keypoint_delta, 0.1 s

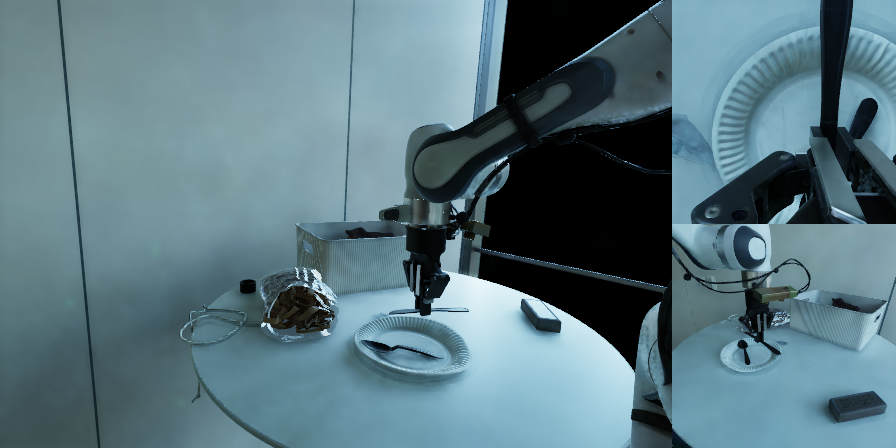R 183 263 629, 3 100 -2, 29 -3 -96, 14. Camera 343, 1 16 99, 100 -4 0

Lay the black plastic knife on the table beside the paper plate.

R505509543513499487495501512
